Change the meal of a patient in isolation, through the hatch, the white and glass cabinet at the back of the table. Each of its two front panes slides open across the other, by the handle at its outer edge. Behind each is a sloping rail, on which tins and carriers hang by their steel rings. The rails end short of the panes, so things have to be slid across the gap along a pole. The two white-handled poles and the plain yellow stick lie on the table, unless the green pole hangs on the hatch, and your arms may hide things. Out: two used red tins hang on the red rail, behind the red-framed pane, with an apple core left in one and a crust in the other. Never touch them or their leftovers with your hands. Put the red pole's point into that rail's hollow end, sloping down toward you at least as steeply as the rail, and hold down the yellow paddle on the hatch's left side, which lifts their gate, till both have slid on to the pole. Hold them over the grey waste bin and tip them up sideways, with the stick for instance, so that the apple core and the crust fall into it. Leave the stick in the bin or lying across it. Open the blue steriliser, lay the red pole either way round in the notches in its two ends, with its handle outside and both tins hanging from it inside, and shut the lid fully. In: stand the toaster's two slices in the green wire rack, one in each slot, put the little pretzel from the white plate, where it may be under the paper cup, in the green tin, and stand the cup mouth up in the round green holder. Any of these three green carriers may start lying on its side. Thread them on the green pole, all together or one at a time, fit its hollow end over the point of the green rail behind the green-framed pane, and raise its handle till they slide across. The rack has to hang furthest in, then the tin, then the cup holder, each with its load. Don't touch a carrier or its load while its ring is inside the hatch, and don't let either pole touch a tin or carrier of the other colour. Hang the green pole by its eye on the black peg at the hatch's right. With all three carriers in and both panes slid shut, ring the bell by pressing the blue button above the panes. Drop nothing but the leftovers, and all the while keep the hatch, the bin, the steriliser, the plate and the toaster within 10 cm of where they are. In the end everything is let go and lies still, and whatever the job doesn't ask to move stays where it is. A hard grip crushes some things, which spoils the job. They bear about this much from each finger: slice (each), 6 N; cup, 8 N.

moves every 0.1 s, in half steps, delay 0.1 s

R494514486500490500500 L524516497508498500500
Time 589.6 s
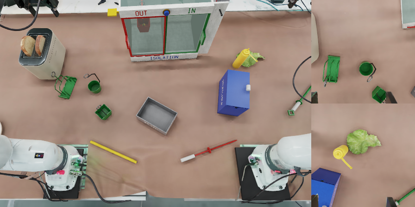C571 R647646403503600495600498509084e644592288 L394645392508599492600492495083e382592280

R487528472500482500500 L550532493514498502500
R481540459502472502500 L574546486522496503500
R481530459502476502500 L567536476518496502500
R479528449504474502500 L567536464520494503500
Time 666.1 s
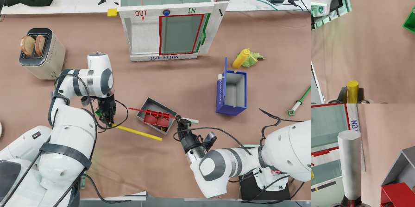C571 R526710307468536588487590459007e620592267 L446723301499582443520556580013e433614234

R498506498 L502510490498492498490
R498506498 L502510490498492498490
R498506498 L504508492498494496490
R498506498 L506504496
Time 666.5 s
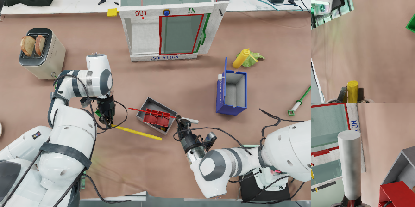C571 R526710307468536588487590459007e620592267 L445724300501581442518557580013e433614234

R498506498 L506502500
R498506498 L504500504
R498506498 L504500504
R498504500
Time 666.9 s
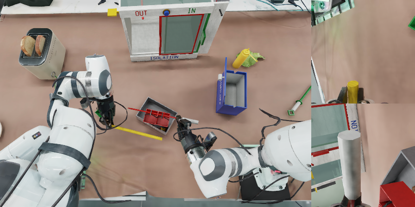C571 R526710307469536588487590458007e620592267 L446724299502581442517557580013e432614234

hold
R496498502
R496496502
R498496502
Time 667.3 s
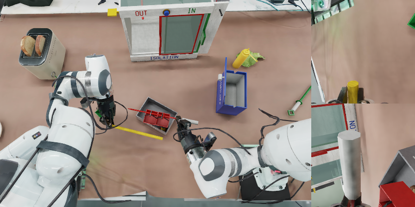C571 R526711306469537587487590457007e620592267 L446724299503581441518557580013e432613235

hold
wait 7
R512496496
R520494495
R528490493
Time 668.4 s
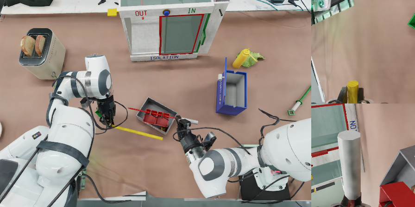C571 R526710307469537588487590458007e620592267 L446724299503581441518557580013e432613235

R530486493
R530478493
R532470497506496502494
R532468497508496504494
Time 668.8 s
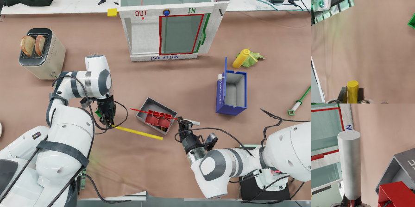C571 R528712306471540587488588455007e621592265 L446724299503581441518557580013e432613235

R532468497508496504494
R528470499508496504494
R522474501508496504494
R516476504506498504494
